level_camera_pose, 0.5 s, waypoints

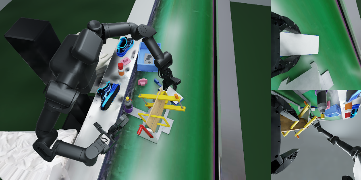R -49 948 396, 65 -23 72, -10 -97 -23, 108. L 297 1208 690, 31 88 -35, -75 0 -66, 89. Camera 1197, -1 86 52, 100 1 0
R488737349565477572490403477108 L574802422531588465425500434089

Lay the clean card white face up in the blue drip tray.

L575804422531588465425500434049
